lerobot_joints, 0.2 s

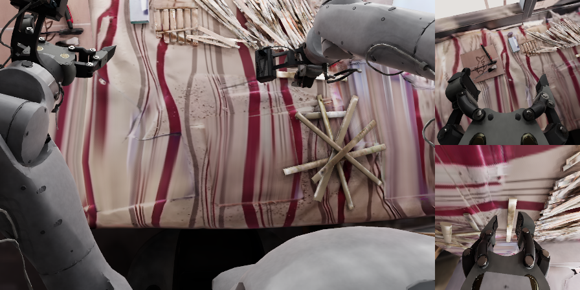R joints 12 -100 -81 -56 13 -35 18, 472 -112 25, -1 1 -100, 100 2 -1, 39. L joints 84 -85 -117 -117 62 -34 -70, 451 348 217, 77 -21 -60, -25 -97 1, 121. Camera 152 204 852, 18 -15 -97, -2 -99 15
{"right_j1.pos": 12.1, "right_j2.pos": -100.0, "right_j3.pos": -80.8, "right_j4.pos": -56.3, "right_j5.pos": 12.7, "right_j6.pos": -34.6, "right_j7.pos": 17.9, "right_grip.pos": 33, "left_j1.pos": 83.9, "left_j2.pos": -85.4, "left_j3.pos": -117.0, "left_j4.pos": -116.8, "left_j5.pos": 62.0, "left_j6.pos": -33.5, "left_j7.pos": -69.7, "left_grip.pos": 100}

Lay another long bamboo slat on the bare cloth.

{"right_j1.pos": 25.2, "right_j2.pos": -98.0, "right_j3.pos": -80.7, "right_j4.pos": -77.9, "right_j5.pos": 3.7, "right_j6.pos": -27.7, "right_j7.pos": 8.4, "right_grip.pos": 33, "left_j1.pos": 83.9, "left_j2.pos": -85.4, "left_j3.pos": -117.0, "left_j4.pos": -116.8, "left_j5.pos": 62.0, "left_j6.pos": -33.5, "left_j7.pos": -69.7, "left_grip.pos": 100}
